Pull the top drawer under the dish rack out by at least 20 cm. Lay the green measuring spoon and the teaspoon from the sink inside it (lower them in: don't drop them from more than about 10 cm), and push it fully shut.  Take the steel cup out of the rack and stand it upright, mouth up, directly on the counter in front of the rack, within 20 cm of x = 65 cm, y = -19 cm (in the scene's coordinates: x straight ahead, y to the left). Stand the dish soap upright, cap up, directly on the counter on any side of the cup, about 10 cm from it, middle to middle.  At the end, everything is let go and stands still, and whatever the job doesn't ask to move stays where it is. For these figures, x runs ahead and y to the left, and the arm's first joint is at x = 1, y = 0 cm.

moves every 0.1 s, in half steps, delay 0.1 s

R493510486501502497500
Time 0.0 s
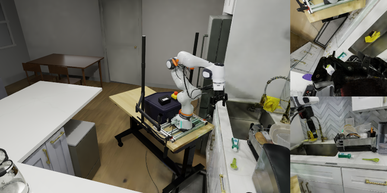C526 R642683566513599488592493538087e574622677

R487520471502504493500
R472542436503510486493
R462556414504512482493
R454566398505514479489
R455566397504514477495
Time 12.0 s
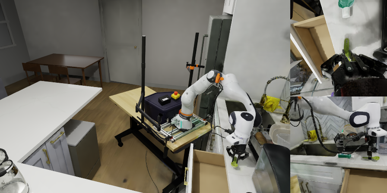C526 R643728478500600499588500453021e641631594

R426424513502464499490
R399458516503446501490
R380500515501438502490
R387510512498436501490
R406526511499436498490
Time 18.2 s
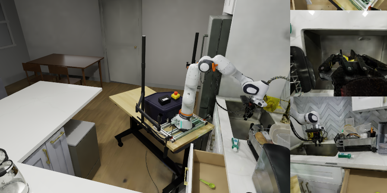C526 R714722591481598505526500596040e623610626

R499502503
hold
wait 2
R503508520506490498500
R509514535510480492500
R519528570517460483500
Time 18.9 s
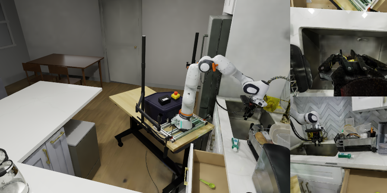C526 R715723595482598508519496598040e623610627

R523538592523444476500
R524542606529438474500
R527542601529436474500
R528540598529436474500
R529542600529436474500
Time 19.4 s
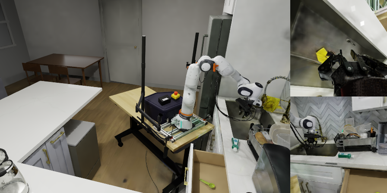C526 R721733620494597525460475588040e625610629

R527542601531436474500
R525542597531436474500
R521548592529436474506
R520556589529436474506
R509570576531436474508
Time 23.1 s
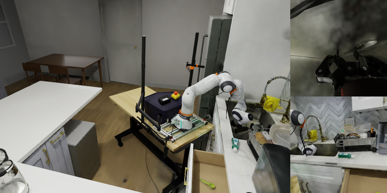C526 R716793663477574563406499467058e667645616

R504496499500500500460
R500498500500500500460
R498500501500500500462
R497502499500500500472
R497502499500500500482
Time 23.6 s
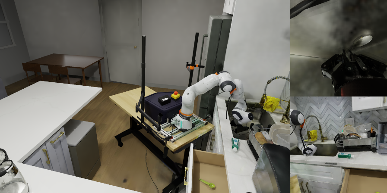C526 R716792663477574563406499467008e666645616

R499502498500500500492
R500502500500498500493
R500502500500498500493
R505484492501500502493
R512466485
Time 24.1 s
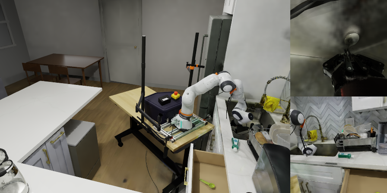C526 R716792663477574563406499467007e664642616

R522420466498502501493
R526390454496502500493
R517372447489508500493
R505378445485512499493
R494382444482516496493
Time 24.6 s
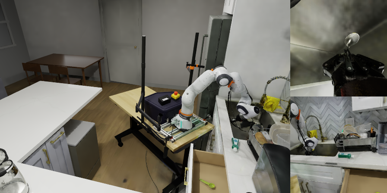C526 R722767651482578559404498473007e652629619

R494378444480520497493
R491378441478522498493
R489378442478520498493
R482386439478520498493
R474390431478522499493
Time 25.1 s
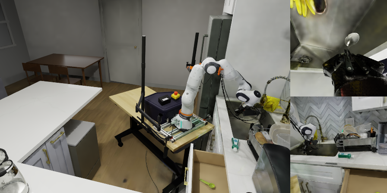C526 R721736636495589545400498492007e628612627

R453410419481522501493
R440424413485522499493
R421452408490522502493
R413466409492522503493
R407482409492520503493
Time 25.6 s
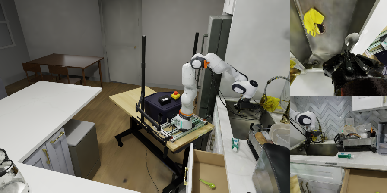C526 R705719613502594534401497514007e605606635

R404486408494520502493
R401488411494520502493
R404488408496520501493
R405490409494518502493
R405490409495518504493
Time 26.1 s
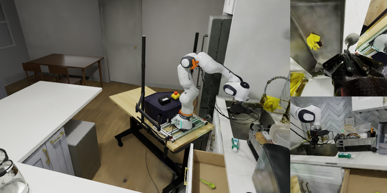C526 R681716588507596528406497533007e593606641

R406492407495520504493
R408492406496520501493
R410494406496518501493
R411496405497518503493
R414498400495520504493
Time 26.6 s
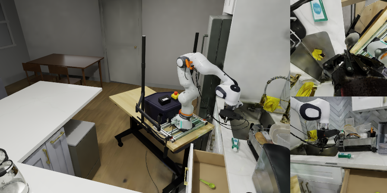C526 R657715563509597523414496550007e591607641

R415500397495520504493
R415500397494518502493
R416502399496518501493
R417504396497520503493
R417502396497520503493
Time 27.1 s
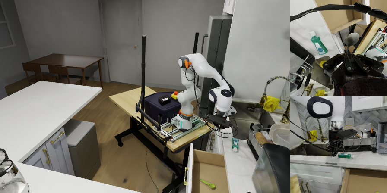C526 R634716537511598517425497566007e595606632

R421510397495520504493
R423518401494520502493
R444556418494522502493
R460582432494524502493
R486616462494522502493
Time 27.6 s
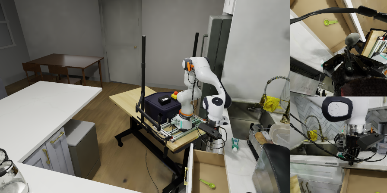C526 R616727514510599510440498580007e603609615

R501626480494520502493
R509630495496514500493
R509630495496508500493
R504630494
R504630494
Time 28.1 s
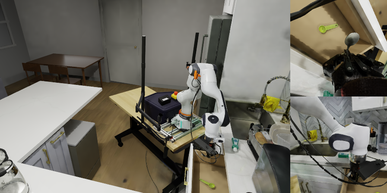C526 R616761512509599507449499586007e612618596

R504608494
R504590492
R504548494
R505526496
R505504496499500498519
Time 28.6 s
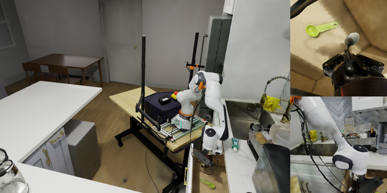C526 R616781512510599506449499586007e617628583

R505500496500500500519
R503500497500500500518
R504498499500500500508
R502498499
hold
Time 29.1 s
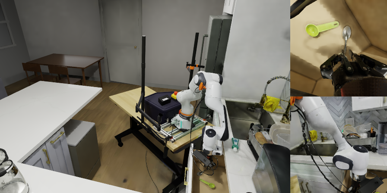C526 R616781511510599506449499586025e617627583

R502478499
R500460500
R499416503
R496388506
R492368507502512499500
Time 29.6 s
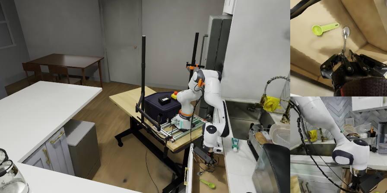C526 R616767511510599506449500586025e614621591

R488368509501520497500
R461390515501536497500
R442408522502548495500
R406448533502552495493
R387474535500552494493
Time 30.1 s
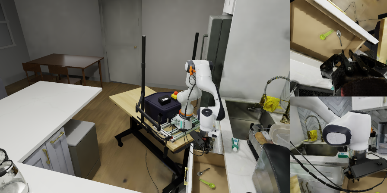C526 R604740514516599502483501599023e603610610

R376500540500550496489
R379506536500548494495
R400532529498540490492
R415556523497532486500
R461590510496518482500
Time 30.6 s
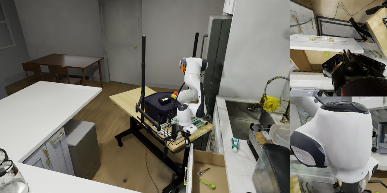C526 R575745523523597494524500597008e596610612

R494604496495508481500
R530582483494502483500
R540554481495500487500
R554512478494500489500
R555502482497500491500
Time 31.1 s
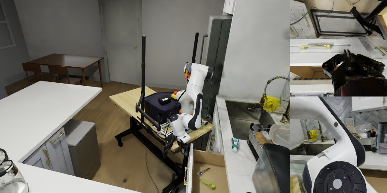C526 R581762521535593490527500596008e601616596

R579500477497500491500
R612498467497500486500
R635498461496500482500
R635496461496500482500
R625498462494500483500e517508489
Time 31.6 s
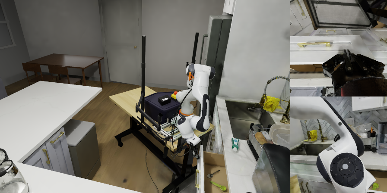C526 R606762514545588488527499596008e606617595

R616498463494500485500
R607500467495500487500
R599498468496500489500
R580498475497500492500
R563500479
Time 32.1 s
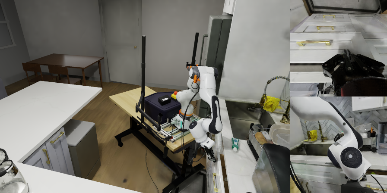C526 R632761507554583485527500596008e611619592

R539502485
R528502490
R523500492
R523500492
R519500493
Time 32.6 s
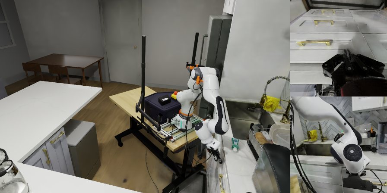C526 R639761505554583485527500596008e613620591

R515500494
R515498494
R515498494
R515498494
R515498494
R515498494
R515498494
R515498494
R515498494
R500488500
R484478504
R455450512506506500500
R431434521514514503500
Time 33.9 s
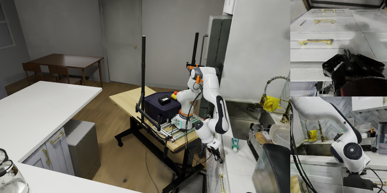C526 R635758505554583485529499596008e612618594

R446420520524522508509
R481450511520516508509
R492452507526520512506
R489450506535532515507
R486446503526522514507
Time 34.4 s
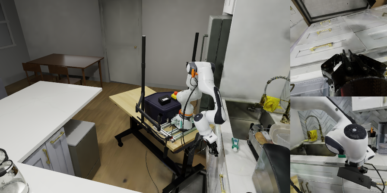C526 R627743508544590494550481584018e606612604

R495438504528524513507
R495448510538536516508
R500426506546540519507
R519430510545540518514
R527452516546540519509
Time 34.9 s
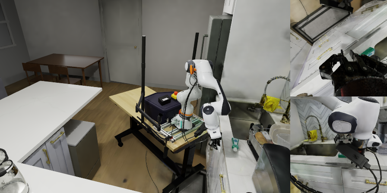C526 R628725510533594513576466555034e606611608

R549470518546538519515
R563474519544538520509
R570480521543540518516
R570484521543540518509
R573488520545540518515
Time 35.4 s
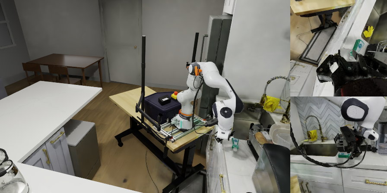C526 R643720516527588539594468508060e612616600

R575490517545540518508
R571504508542538516510
R565516502540536515500
R543520495529526510500
R529516491519518506500
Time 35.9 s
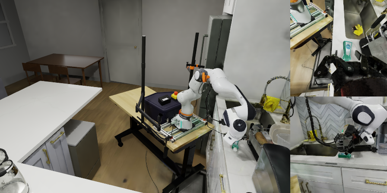C526 R660722519531574560594486469071e620624589

R511500494507508502500
R504496499
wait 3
R503510503
R507520506500502500500
R513540512
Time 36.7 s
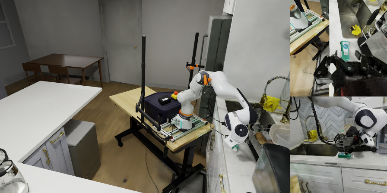C526 R662724519532573561593488465071e622627585

R520552518500506500500
R519546516
R512532510
R504510500
R504502499
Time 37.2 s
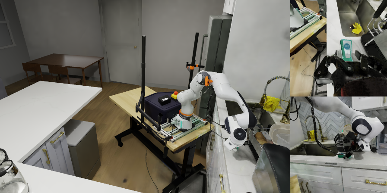C526 R665733522533573560592489462071e623628585

hold
hold
R501502497499502498460
R502502499499502498460
R500502500499500498460
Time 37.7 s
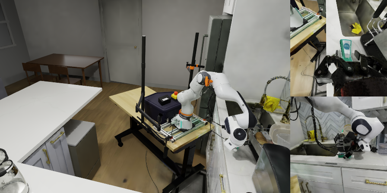C526 R665733522534572560592488462058e623628585

R500500500500500500460
R500498500500500500460
R500500500500500500460
R500500500500500500461
R499484498497496499461
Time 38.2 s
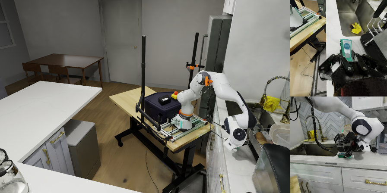C526 R665733522534572560592488462039e623627587

R499468498492494496490
R496456495479482489490
R492458495468470482490
R489476493459464477490
R491488493457460475490
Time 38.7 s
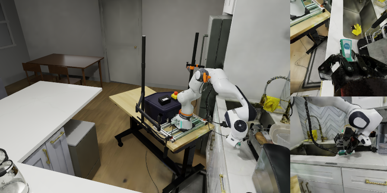C526 R664724520533580550594470486039e620621593

R491496493454460474490
R493494492454458474490
R493492494454460474490
R491492493454460474490
R493492494454460472490
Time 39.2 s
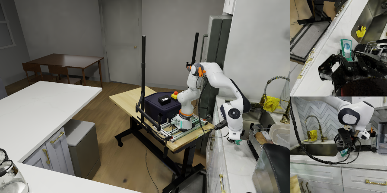C526 R662722517538588527580453537039e613613605

R495492493454460472490
R495492491454460474490
R495490491454458474490
R497488491455458472490
R495490491455460472490
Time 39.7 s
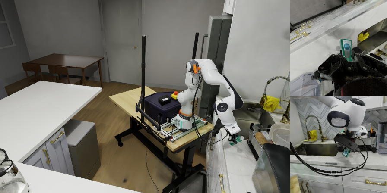C526 R661719514553584508546463581039e607609613

R494490489455460472490
R494488489454460472490
R494496489458462473490
R495506491461464476490
R497526492475476484490
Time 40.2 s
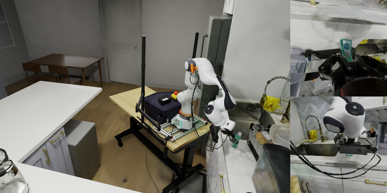C526 R659717512570571500507494600039e605609614

R500540494486488490490
R501532497494494496490
R501516497
hold
hold
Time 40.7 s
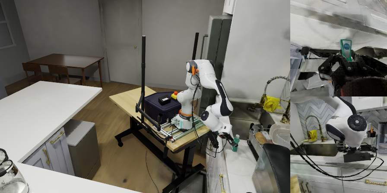C526 R659723511573568499501500600039e607611609

hold
hold
R502500499500500500535
R502500499500500500535
R500500500500500500535
R500500500500500500527
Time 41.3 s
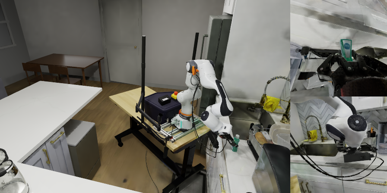C526 R660723511573568499501500600057e606610610

R490482502500500500517
R481462501500500500508
R466418506501502502500
R460392513502504506500
R494388536507512512500
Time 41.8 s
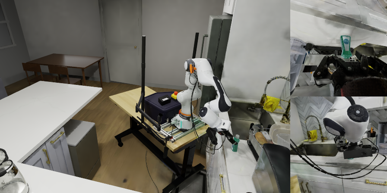C526 R654709511573569498503500600074e602608618

R529404555510518520500
R574428568510524528509
R589434567512528532509
R603456554513530534510
R609472536513532536500
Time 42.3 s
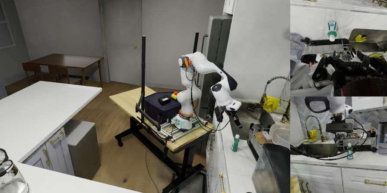C526 R672689527554584493524493597084e597606636

R614502503513532534500
R614520479512530532500
R584526469508522523500
R557518477504514516500
R515500490501506508500
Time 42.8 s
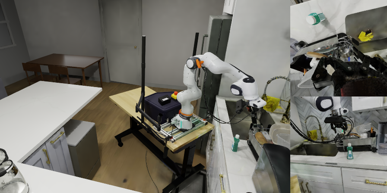C526 R696693525532594491547492588087e608607628

R502496499
hold
hold
hold
hold
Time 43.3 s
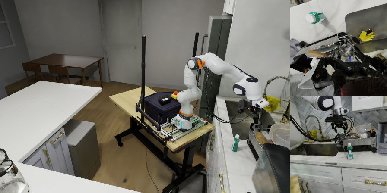C526 R697692525530595491547493588087e610607626

R504510500
R507520502
R514538497
R518548496
R515540494
R509524497
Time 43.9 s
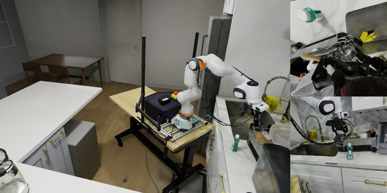C526 R700701525530595491547493588087e611608623

R504506499499500498460
R502502499499500498460
R502502499501500497460
R502500499502500499460
R500500500500500500460
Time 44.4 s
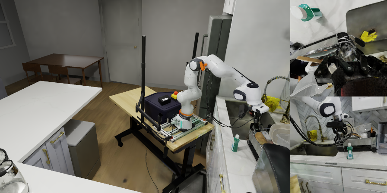C526 R700702525531595492547493588067e612608622

R499500498500500500460
R499500498500500500460
hold
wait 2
R498488501
R494476502
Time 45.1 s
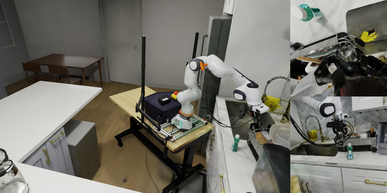C526 R700702524531595491547493588067e611608623

R488440507
R480412510
R474386512
R473382512
R447406513502500506490
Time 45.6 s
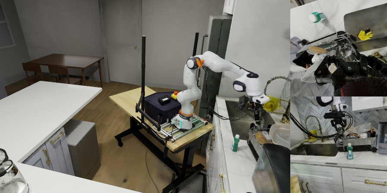C526 R696679526531595491547493588067e607606630

R422428514503500508490
R394470503504502511490
R385492494502500512490
R395514458503500514490
R412512428503500514490
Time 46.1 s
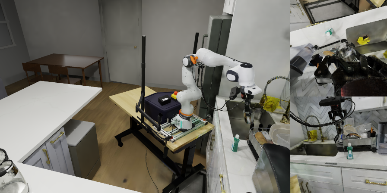C526 R671671525523597493548495587067e603606632

R438512397506500515490
R454510383505500513490
R464518381505498513490
R465526389505498513490
R478556412506500515490
